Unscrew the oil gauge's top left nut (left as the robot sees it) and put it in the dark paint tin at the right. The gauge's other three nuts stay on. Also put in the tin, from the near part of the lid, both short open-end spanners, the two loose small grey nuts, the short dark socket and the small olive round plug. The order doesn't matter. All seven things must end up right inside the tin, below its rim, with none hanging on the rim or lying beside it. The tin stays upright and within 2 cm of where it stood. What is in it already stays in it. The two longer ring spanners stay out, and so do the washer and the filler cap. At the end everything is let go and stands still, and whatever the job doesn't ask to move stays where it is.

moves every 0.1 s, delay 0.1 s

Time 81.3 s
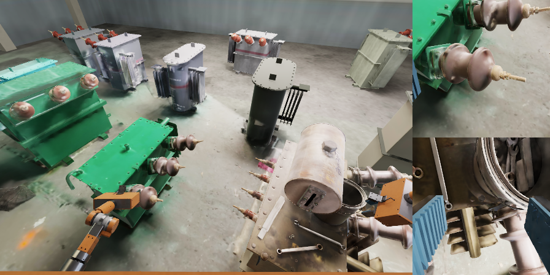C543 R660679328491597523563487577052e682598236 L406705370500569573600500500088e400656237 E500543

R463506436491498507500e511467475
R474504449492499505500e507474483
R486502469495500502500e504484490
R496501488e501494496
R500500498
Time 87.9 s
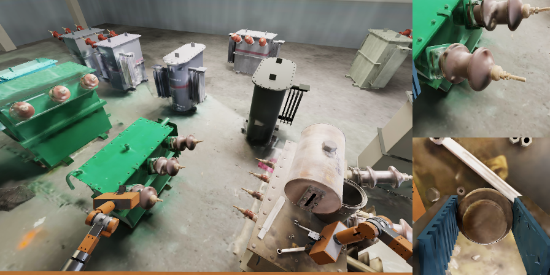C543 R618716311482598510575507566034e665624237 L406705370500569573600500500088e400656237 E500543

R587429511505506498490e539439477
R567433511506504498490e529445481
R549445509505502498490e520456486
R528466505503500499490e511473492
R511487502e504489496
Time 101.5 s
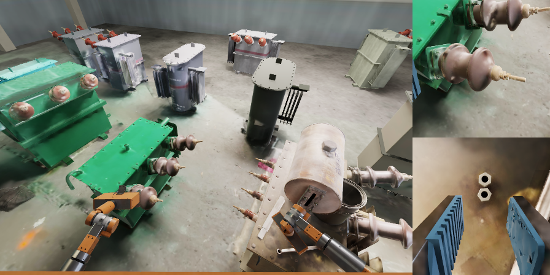C543 R603733328539590519543501410029e628648261 L406705370500569573600500500088e400656237 E500543

R503501502
R503501502
R504501502
R504501502
R503501501
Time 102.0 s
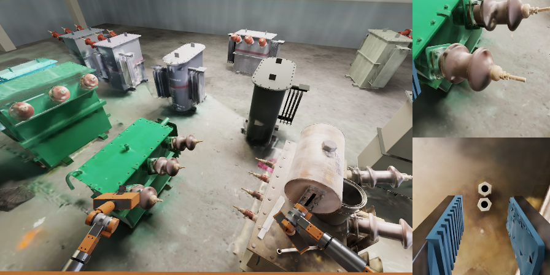C543 R605734329539590520543501410029e628647261 L406705370500569573600500500088e400656237 E500543

R504501501
R504500502
R502500501
R502501501
R503501502
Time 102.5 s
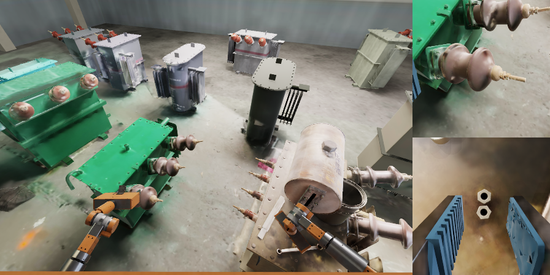C543 R606734330539590520543501410029e629647261 L406705370500569573600500500088e400656237 E500543

R504501502
R504501502
R503501501
hold
hold
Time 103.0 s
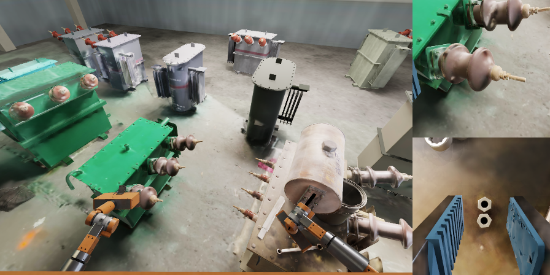C543 R608734330540590520543501410029e630647261 L406705370500569573600500500088e400656237 E500543

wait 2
R501503500
R500506501499499500500
R500509502
R501510502
R502509501
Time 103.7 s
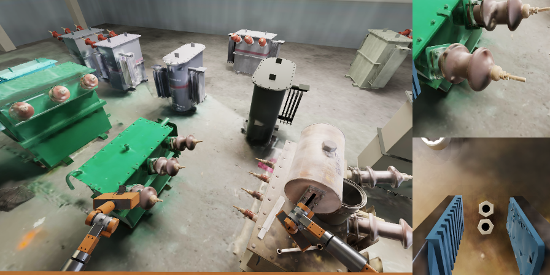C543 R609737331539590519544500410029e629647262 L406705370500569573600500500088e400656237 E500543

R503509501
R503507501
R502504501
R501503501
R501503501
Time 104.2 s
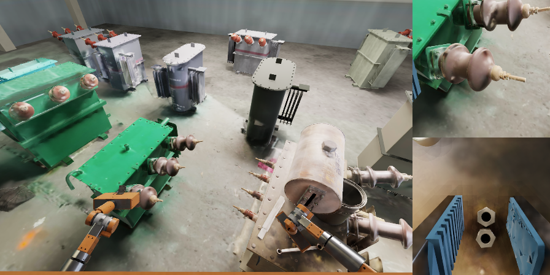C543 R610741332539590519544500410029e628647262 L406705370500569573600500500088e400656237 E500543

hold
hold
R500500500500500500472
R500500500500500500472
R500500500500500501482
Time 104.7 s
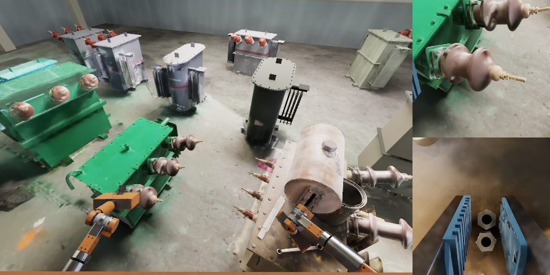C543 R610741332539590519544500410015e628647262 L406705370500569573600500500088e400656237 E500543

R500500500500500500489
R500501500500500500489
R500500500500500500489
R500495499
R500490500
R500488501
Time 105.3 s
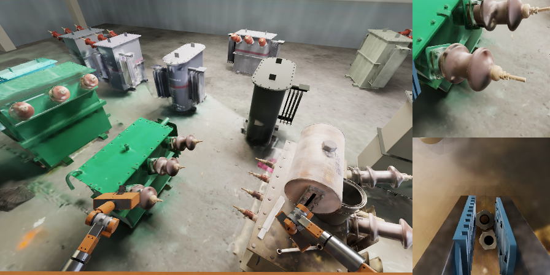C543 R610739332539590519544500410012e629647262 L406705370500569573600500500088e400656237 E500543

R500487501
R500488501
R500488501
R500493500
hold
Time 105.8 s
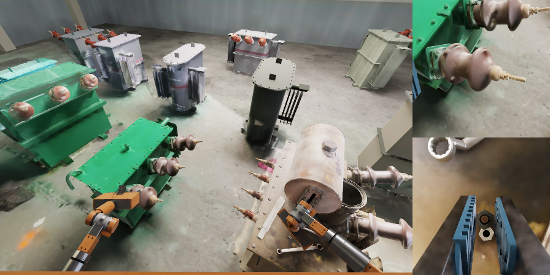C543 R609734332539590519544500410012e631646262 L406705370500569573600500500088e400656237 E500543

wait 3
R501500499e501500499
R502499496498499501490e504499496
R504498491496497503490e508499492
R507496488495495503490e512498487
R510493485494494504490e514497484
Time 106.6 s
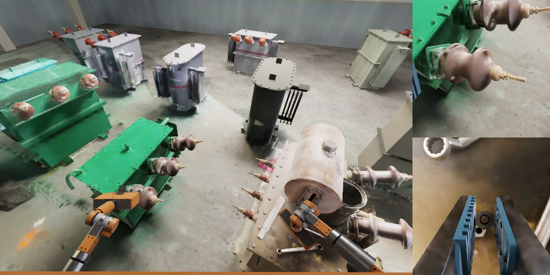C543 R611733330536592517547498412012e633645260 L406705370500569573600500500088e400656237 E500543

R511490482494493505490e518496480
R513487481494491505490e520494478
R516484480494489505490e521492476
R517479481494487506490e523490475
R518475482495485505490e524488474
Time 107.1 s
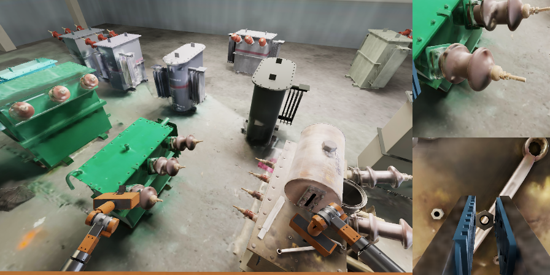C543 R617725320524596511563493423012e643642249 L406705370500569573600500500088e400656237 E500543

R520472483497484504490e524485473
R520468483497483505490e525483473
R521465483498481504490e525480474
R520463485500480502490e525479475
R519460486500479501490e524477477
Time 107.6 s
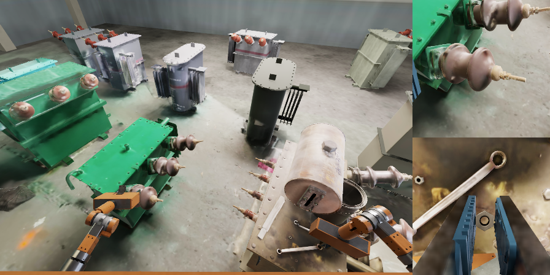C543 R626708312511599512586496450012e656633235 L406705370500569573600500500088e400656237 E500543

R517460487500478501490e522477479
R515460488501478500490e520476480
R512461488502478499490e519475482
R510464489502479498490e517476485
R508466489501480497490e515478488
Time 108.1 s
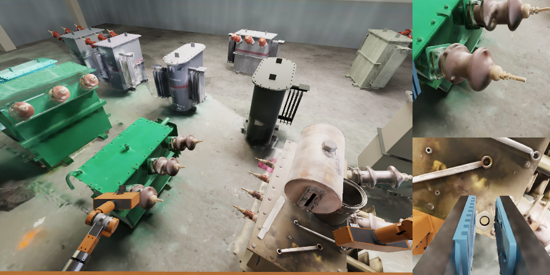C543 R633687305504598517600498490012e667621225 L406705370500569573600500500088e400656237 E500543

R505470491501482498490e513480491
R503475493501484498490e511482492
R503481493501487497490e509486494
R502486495501491498490e506489495
R501492497500495499490e503494497
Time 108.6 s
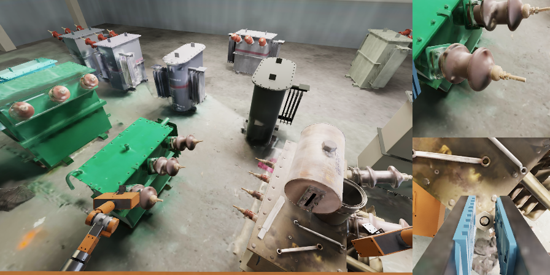C543 R634673301503598520598493521012e673612221 L406705370500569573600500500088e400656237 E500543

R501498499e501498499
hold
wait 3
R501500502e500500500
R505502508500499500490e499502504
R511506516500497500490e498505508
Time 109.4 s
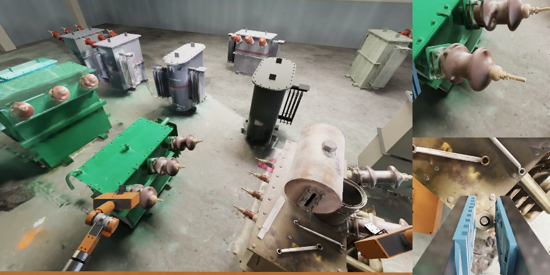C543 R635672301503598520597492524012e673611221 L406705370500569573600500500088e400656237 E500543

R516508523499496500490e497508513
R519509529499496500490e496511518
R522510535499495500490e495512522
R525511538499493501490e495512526
R527512540499493501490e494511528
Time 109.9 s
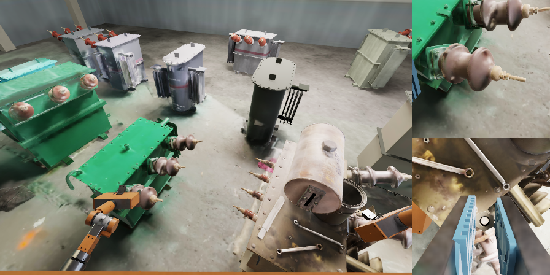C543 R646677315501598518594493534012e671615230 L406705370500569573600500500088e400656237 E500543

R527512542499492501490e493510533
R525511543500491502490e493508535
R525509543500490503490e493506537
R524507541499490503490e493503539
R522506539500490502490e493500539
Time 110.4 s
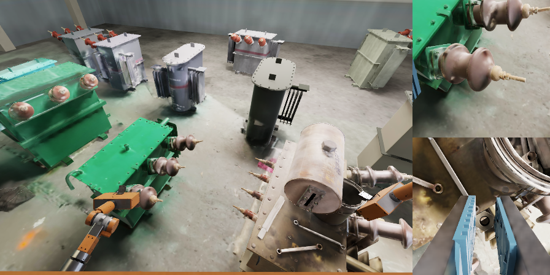C543 R662684339494599515585497552012e668619249 L406705370500569573600500500088e400656237 E500543

R519504536501489502490e493498536
R517502532501490503490e493496535
R514500530501491503490e493494534
R511500525500491502490e494493530
R509499521501493502490e495492526
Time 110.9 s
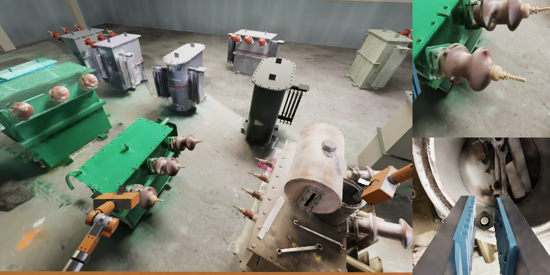C543 R670686354487598514575500567012e664618266 L406705370500569573600500500088e400656237 E500543

R507498517501494502490e496493520
R505498511500495501490e497495515
R502498508e498497509
R501500503e499499502
hold
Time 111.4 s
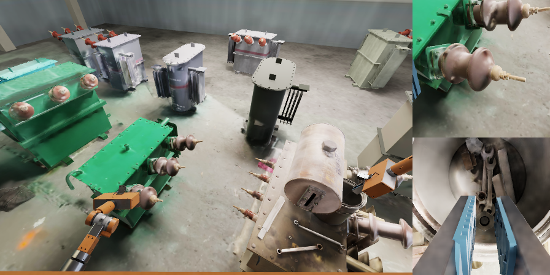C543 R672685360484598514569501573012e663615275 L406705370500569573600500500088e400656237 E500543

hold
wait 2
R500503501
R499507502
R499510502
R499511502
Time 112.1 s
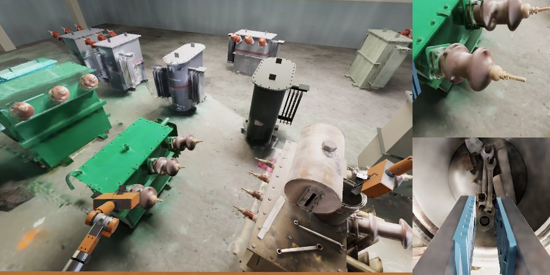C543 R672688361483598514569501573012e662616276 L406705370500569573600500500088e400656237 E500543

R500512501500500499490
R500512500499500497490
R500513500497500497490
R499513500496500497490
R499512500497500497490
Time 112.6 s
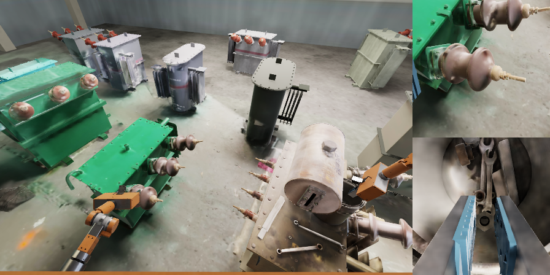C543 R672694361487599511569501573012e660617278 L406705370500569573600500500088e400656237 E500543

R499512501498500497490
R500513500497500497490
R500513500497500497490
R499512501498500498490
R499512500498500498490
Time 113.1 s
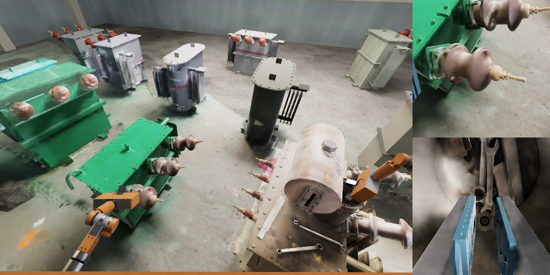C543 R672701361493600506569501573012e656618282 L406705370500569573600500500088e400656237 E500543

R500512500497500497490
R499512500497500497490
R498512501
R499513501499500499490
R499511501498500498490
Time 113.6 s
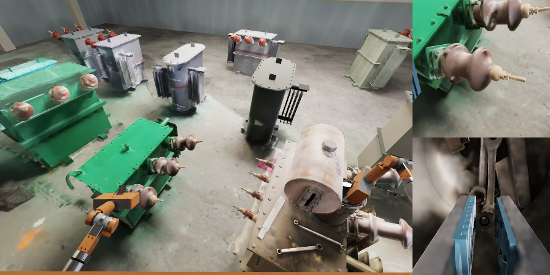C543 R672707361497600502569501572012e653619285 L406705370500569573600500500088e400656237 E500543

R498508501
R499503501500500500516
R500501500500500500516
R500500500500500500510
hold
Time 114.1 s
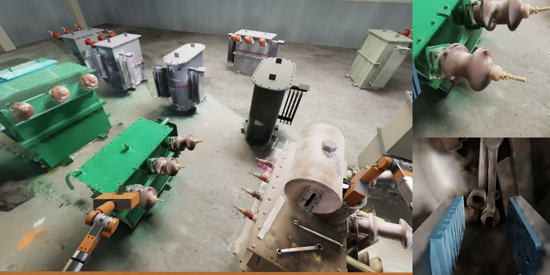C543 R672710361499600500569501572027e651619288 L406705370500569573600500500088e400656237 E500543

hold
hold
R500497500501500501500
R499494501502500502500
R499491502503500503500
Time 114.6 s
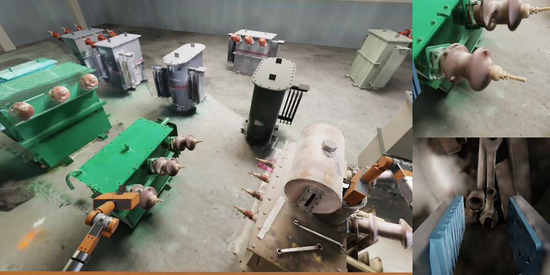C543 R672709362498600501569500573027e651619287 L406705370500569573600500500088e400656237 E500543

R499489501503500504500
R499488500503500503500
R500488501503500503500
R501489500503500503500
R501488500502500502500
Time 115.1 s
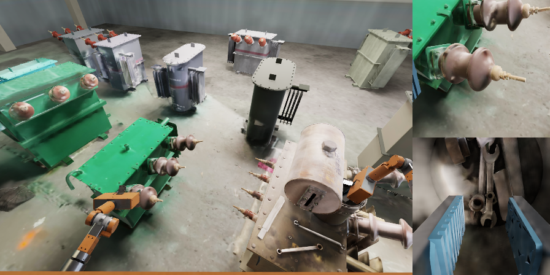C543 R671703363492599507569500573027e655619283 L406705370500569573600500500088e400656237 E500543

R500488500502500502500
R500488500503500503500
R501489499503500503500
R501488500503500503500
R501488499502500502500
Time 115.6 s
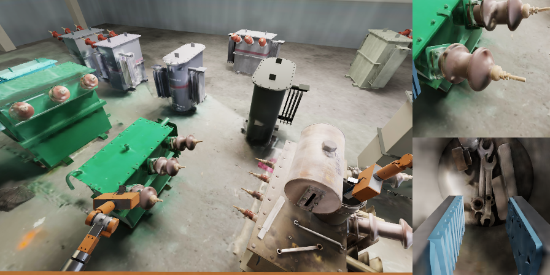C543 R671697363486598512568500573027e658618279 L406705370500569573600500500088e400656237 E500543

R501489499502500502500
R501488500
R502488499
R501490500
R501492500
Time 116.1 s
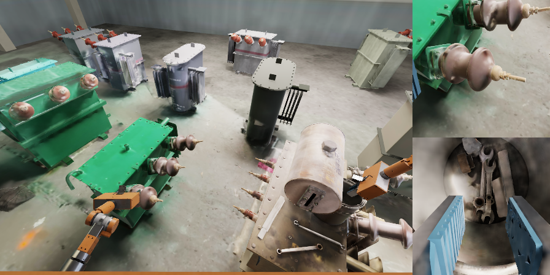C543 R671690362484598514568500573027e661617276 L406705370500569573600500500088e400656237 E500543

R501495500
R500499500
hold
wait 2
R504499499500501499500e502499497
R511496495502503497500e508498488
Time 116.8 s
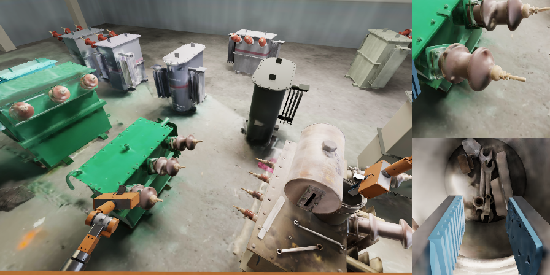C543 R672689362484598515568500573027e662616275 L406705370500569573600500500088e400656237 E500543

R520492490505504496500e517496474
R526489483506505494500e524491463
R525486476506505494500e528486455
R519484469506504494500e530479448
R511483462506503495500e530470444
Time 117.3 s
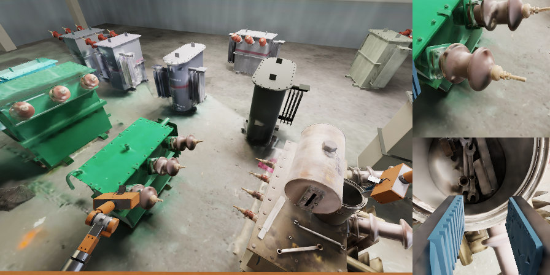C543 R681682355494596526574487566027e672611258 L406705370500569573600500500088e400656237 E500543

R498485455504502498500e528463444
R486487448501502500500e525455447
R475489442499501503500e521449452
R466492438496500505500e516447459
R464495436494501506500e512448467
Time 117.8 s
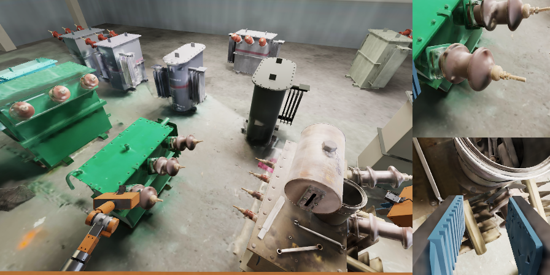C543 R673674330494595531577485562027e685590231 L406705370500569573600500500088e400656237 E500543

R465495439493502506500e508451474
R468495444492503506500e505457481
R477495460494503505500e502469487
R487497475497501502500e501480493
R495500488e500491497
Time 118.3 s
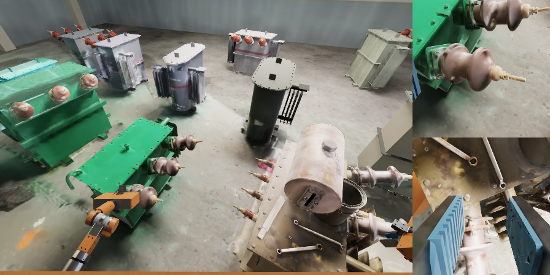C543 R656671304484596521580500560027e689569220 L406705370500569573600500500088e400656237 E500543

R499500497
hold
hold
hold
R500503500e500503501
R498509502499503500500e500511503
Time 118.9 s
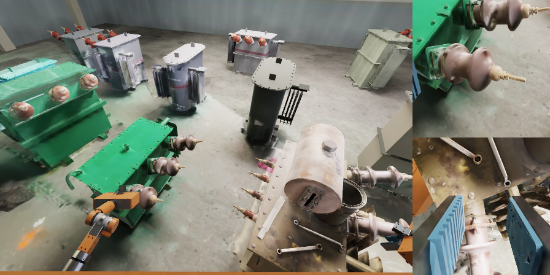C543 R655671302484596521580500560027e688568219 L406705370500569573600500500088e400656237 E500543

R495516506498505501500e499521506
R492524509499507501500e497529509
R489531511499510500500e495537511
R483537512498511500500e492546514
R481540515498513500500e488550516
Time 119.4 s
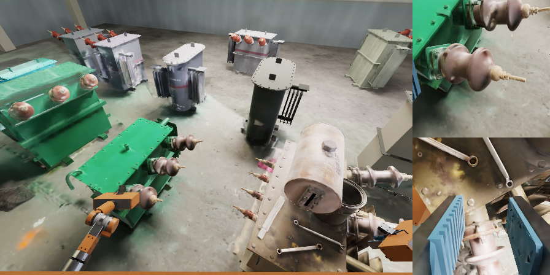C543 R652686306488597520589502546027e686584224 L406705370500569573600500500088e400656237 E500543

R476543517498515501500e484554518
R472545518499516501500e479556518
R469544519499517500500e474556519
R464543520499518500500e468556520
R460541520500519500500e464553519
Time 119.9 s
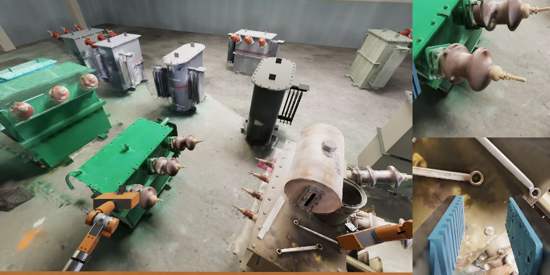C543 R638710316495598520599502515027e674612234 L406705370500569573600500500088e400656237 E500543

R456537519501519500500e461550518
R456533517501518501500e459545517
R455529515501517501500e458540515
R457524514501517500500e458535514
R460519512502515500500e461529512
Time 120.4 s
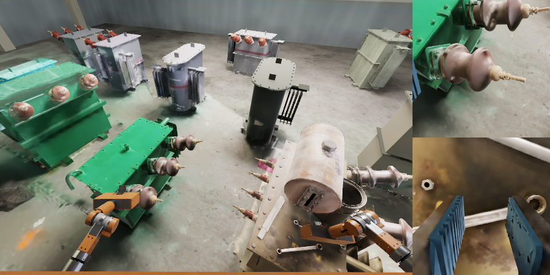C543 R620726324503598521598500482027e655634242 L406705370500569573600500500088e400656237 E500543

R464514510502512500500e466523509
R470511507501510500500e471518508
R478507505501508501500e479512505
R487504503501504501500e487507503
R494502501e495503501
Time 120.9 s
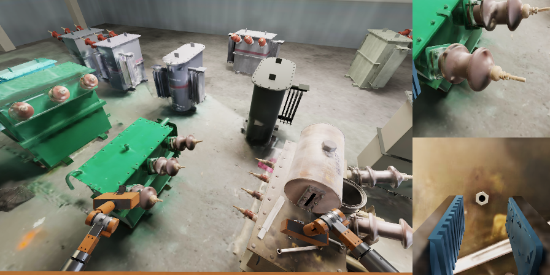C543 R605732328508597523593501463027e640644247 L406705370500569573600500500088e400656237 E500543

hold
hold
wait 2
R500503501
R500506501
R501509502
